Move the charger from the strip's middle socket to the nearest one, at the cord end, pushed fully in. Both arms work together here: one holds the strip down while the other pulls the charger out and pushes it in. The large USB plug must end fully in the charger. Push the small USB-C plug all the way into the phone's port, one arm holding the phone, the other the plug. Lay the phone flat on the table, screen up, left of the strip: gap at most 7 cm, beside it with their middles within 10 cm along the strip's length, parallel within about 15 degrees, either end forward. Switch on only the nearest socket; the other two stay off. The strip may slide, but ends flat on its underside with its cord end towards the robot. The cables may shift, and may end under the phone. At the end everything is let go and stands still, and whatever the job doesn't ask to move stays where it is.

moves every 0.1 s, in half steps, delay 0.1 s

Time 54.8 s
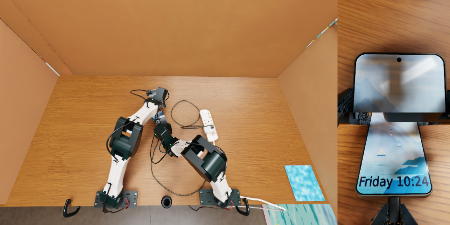C564 R491711336476551582596498529011 L480711368481582555595501532076

R500482508503502503490 L513510491496504499490
R501488504501502502490 L510506494
R501492502500502500490 L507504496496504499490
R502496499498500499490 L506502500499502498490
R501498496 L506500502
R503498497 L506500500
R503498497 L506500500
R503498497 L506500500
R503498497 L506500500
R503498497 L506500500
R503498497 L506500500
R503498497 L506500502
R503498497 L505500503
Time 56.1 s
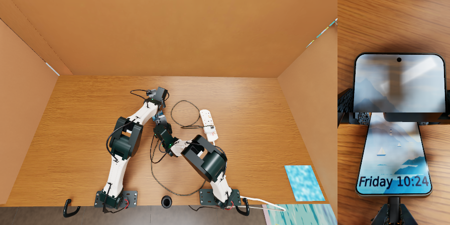C564 R490711336476552582596498529011 L479711368481582555595501533076

L505498503
L505498503
L505498503
L505498503
L505498503
R501498498500500500520 L503498503
R500498500500500500520 L503498503
R500498500500500500515
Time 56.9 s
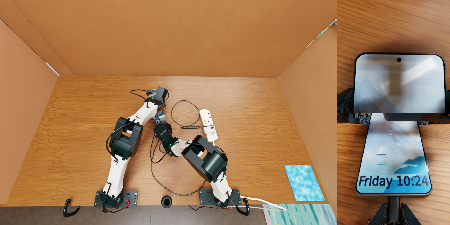C564 R491711336476553582596498529022 L480711367481582554595501532076

R496498499
R496498499 L500500500
R496496499
R501474482
R507450465 L498502499
R505448466
R507442458505500505500
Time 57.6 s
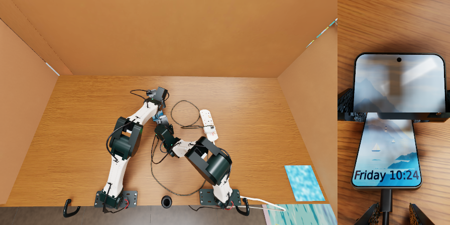C564 R493708334477554581596497529029 L480711367481582554595501532076

R511454441 L498502499499500502490
R513468441
R516470440 L498482499
R524476430 L498462499
R531482421 L499446502
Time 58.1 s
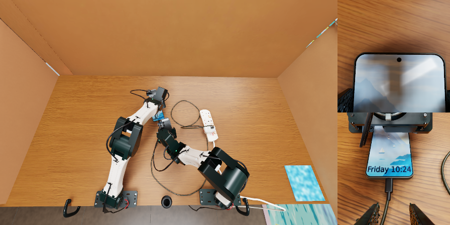C564 R496699324475553581595498530029 L480711367481583553595501532076

R531480421 L512438503
R535482422504506501500 L519430505509500498490
R537486421504506501500 L529422508513500499490
R546484427501506502500 L550422505515502498490
R553482431501508502500 L565424504517502496490
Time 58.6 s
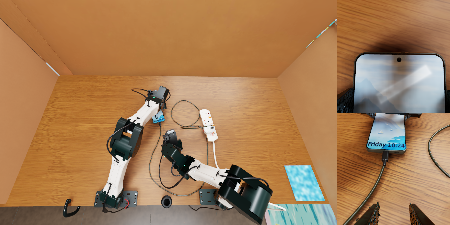C564 R504696307475554581595497531029 L482710363481586546595505530076

R549484445501508504500 L564426506520500495490
R555484456498508506500 L567432505520500495490
R566488461497510505500 L567438503517498496490
R557490469497508505500 L556442506517498496490
R560490483494508507492 L558448509519498499490
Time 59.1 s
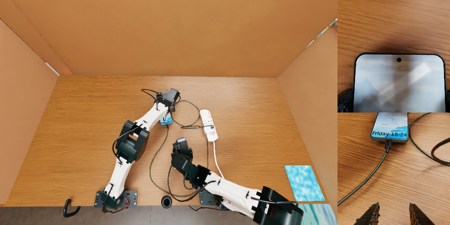C564 R516692296477556580596500528029 L496706358485587548597503524076

R572494492490510506492 L555462502515496500490
R572496494490508506500 L553466503515496500490
R566496501490504508495 L555476504514496502490
R567500505486500505495 L551482501512496503490
R569502505485498502500 L551484501512496503490
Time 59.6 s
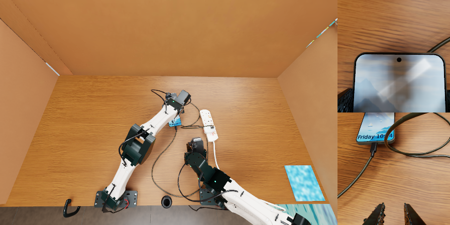C564 R533688296482559579598506517019 L509703354489586549598501520076

R535506499489492501500 L533480509514494502490
R531502502489488501494 L535478509514494502490
R545502503487490503494 L537478508514494502490
R562492510487494503500 L548480504514496502490
R526482511495488505500 L538482506514496502490
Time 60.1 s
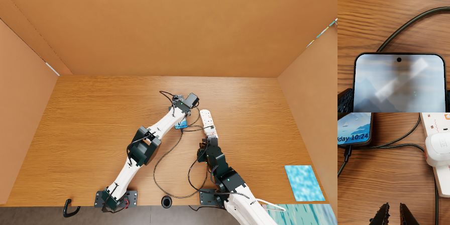C564 R549690296487567573599510508012 L519704351490586549598502518076

R520470518498486506500 L533484509512496501490
R536468522496488507500 L528484511512494501490
R558466525494492507500 L532486512515494500490
R529470522499486504500 L526486513515494500490
R527472524499484504493 L524490512512494501490
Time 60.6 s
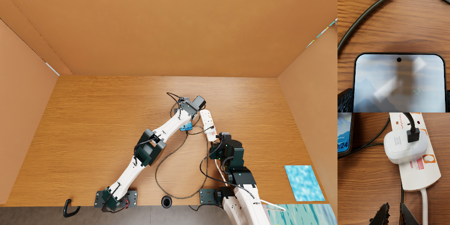C564 R563689298488572568599514501012 L527705348491587549599502515076

R539476527497486505493 L521494514512494501490
R548476531497490505500 L518494517515494500490
R539488539499488504496 L512504518515494500490
R534502546499488504500 L511508521515494500490
R517516554502488501500 L505516522514492502490
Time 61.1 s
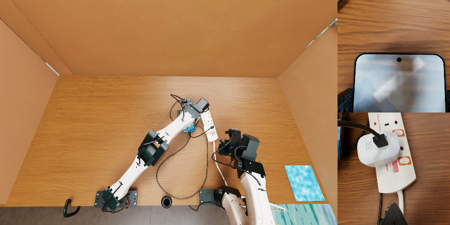C564 R574690300486578561598519499000 L531708347492587549599501514076

R502522556504488499500 L499522520512492503490
R491522549504490499500 L499516520512492503490
R488524540504492499500 L499506518512494501490
R485522533504492501500 L498506516510494501490
R485526525 L496506514508494502490
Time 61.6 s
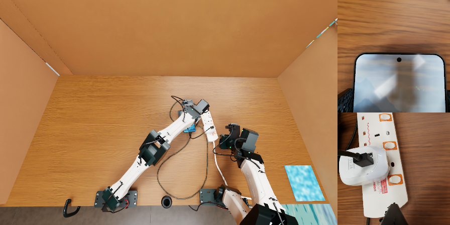C564 R576694309484576563598519502000 L532711348492586551599500514076

R483528516 L493506511507494504490
R482528512 L493506511507494504490
R483528510 L493506511507494504490
R483530508 L493504511507494504490
R484532506494498500500 L493504511507494504490
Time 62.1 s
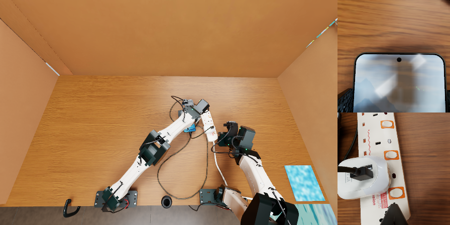C564 R575697313483575564598519504000 L532711349492585551599500514076

R486530505 L493504511507494504490
R489526501 L493506511507494504490
R492520500 L493506511507494504490
R492518498 L493504511507494504490
R492518500 L493504511505494503490
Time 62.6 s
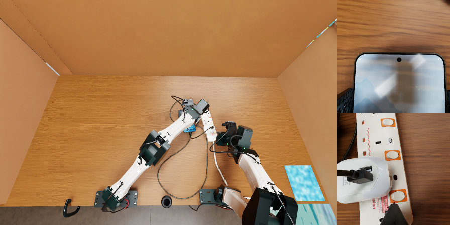C564 R574699314483576563598519503000 L532711349492585552599500515076

R490518499 L493506511506494502490
R490518497 L495504511506494502490
R492516500 L493504511505494503490
R492516498 L493504511506494502490
R492516500 L495504511506494502490
R492516500 L493504511506494502490
R492516500 L493504511506494502490
R492516500 L493504511505494503490
R492516500 L493504511506494502490
R492514498 L495504511506494502490
R495510497 L493504511506494502490
R498504499 L493504511506494502490
L493504511506494502490
